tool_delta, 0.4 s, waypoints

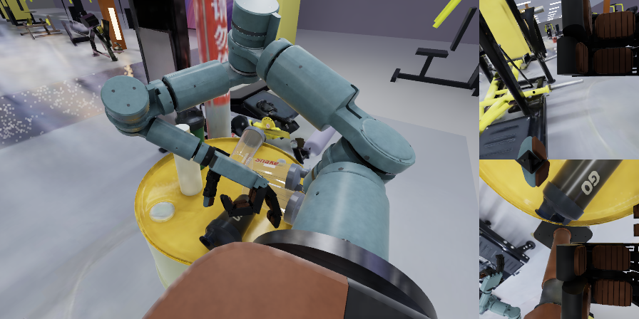R -22 405 338, -41 83 -38, -87 -24 42, 129, tips -77 -48 122, -118 -193 102, -93 -205 98, -14 -82 62, 5 -92 52. L -495 711 -211, -88 46 11, 17 9 98, 147, tips -81 47 121, -118 210 87, -92 222 82, -12 82 61, 8 92 53. Base. Head -61 38. Camera 532, 0 61 80, 100 0 0

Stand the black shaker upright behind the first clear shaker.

R533506511497528523502t500500500i500500500m500500500r500500500l500500500 L500500500r500500500 B500500500
